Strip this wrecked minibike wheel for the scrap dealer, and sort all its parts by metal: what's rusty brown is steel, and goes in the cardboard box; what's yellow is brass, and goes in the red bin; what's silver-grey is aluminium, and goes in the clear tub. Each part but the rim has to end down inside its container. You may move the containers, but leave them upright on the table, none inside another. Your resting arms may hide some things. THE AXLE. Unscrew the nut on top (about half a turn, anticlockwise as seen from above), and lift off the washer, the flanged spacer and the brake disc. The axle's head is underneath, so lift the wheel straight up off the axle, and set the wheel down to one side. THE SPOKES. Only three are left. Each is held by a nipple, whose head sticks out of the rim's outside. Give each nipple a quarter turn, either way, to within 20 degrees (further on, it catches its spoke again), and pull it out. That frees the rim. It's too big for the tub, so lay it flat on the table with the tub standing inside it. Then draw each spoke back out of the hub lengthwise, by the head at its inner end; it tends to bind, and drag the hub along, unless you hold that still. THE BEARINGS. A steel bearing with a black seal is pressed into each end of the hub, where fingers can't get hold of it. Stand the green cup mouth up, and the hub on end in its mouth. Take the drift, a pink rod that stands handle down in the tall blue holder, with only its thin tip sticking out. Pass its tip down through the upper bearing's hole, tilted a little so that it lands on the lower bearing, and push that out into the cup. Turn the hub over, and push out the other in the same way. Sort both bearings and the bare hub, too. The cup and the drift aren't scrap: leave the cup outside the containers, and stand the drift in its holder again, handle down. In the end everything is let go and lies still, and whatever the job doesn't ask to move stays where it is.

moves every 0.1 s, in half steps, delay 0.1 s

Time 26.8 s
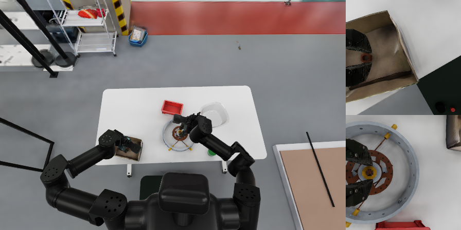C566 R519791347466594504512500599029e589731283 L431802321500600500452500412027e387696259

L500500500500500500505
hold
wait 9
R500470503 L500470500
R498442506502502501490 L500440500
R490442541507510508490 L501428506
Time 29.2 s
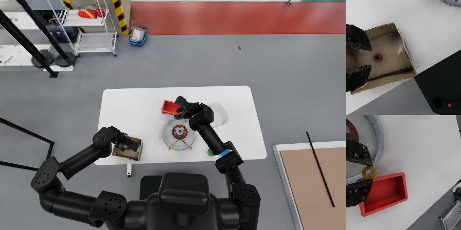C566 R510781379449581529544496590029e574732287 L431787321500600500452500412031e385690255

R482524557504518514490e480490512
R494510539502512507490
R491504531502510507490
R491508534504510508490
R491510531504508508490e500486513
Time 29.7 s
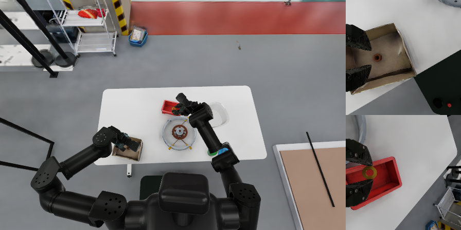C566 R507786390446575539556498583029e569731288 L431786321500600500452500412031e385690255

R494506526502508507490e507484516
R501504524503506503490
R501504518
R496502515500504503490
R496500517502506504490
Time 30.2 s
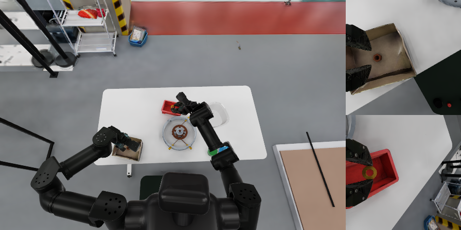C566 R506789395445572542560499580029e568729290 L431786321500600500452500412031e385690255

R495500516502504504490e510486513
R496502515502504504490e513482516
R507500513
R503498505
R502496504
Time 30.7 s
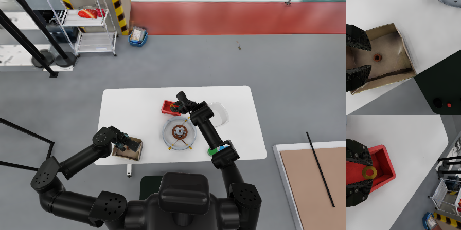C566 R505790397445570544563500578029e569727292 L431786321500600500452500412031e385690255

R502496504
R500496503
R500496503
R502496501
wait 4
R500510500
R499520502
